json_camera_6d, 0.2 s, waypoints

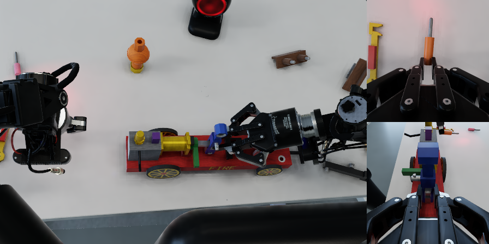R 74 42 871, -93 21 29, -8 -91 40, 20. L -264 15 880, -17 17 97, 99 2 17, 15. Camera 883, 16 -42 -89
{"right": {"position": [0.074, 0.042, 0.871], "rotation": [-0.351, -0.345, -0.871, -0.082, -0.915, 0.396], "gripper": 0.020}, "left": {"position": [-0.264, 0.015, 0.880], "rotation": [-0.005, -0.986, 0.168, 0.985, 0.024, 0.170], "gripper": 0.015}}

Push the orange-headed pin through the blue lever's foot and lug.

{"right": {"position": [0.074, 0.041, 0.871], "rotation": [-0.351, -0.344, -0.871, -0.082, -0.915, 0.395], "gripper": 0.000}, "left": {"position": [-0.260, 0.010, 0.871], "rotation": [-0.006, -0.987, 0.158, 0.987, 0.019, 0.157], "gripper": 0.000}}
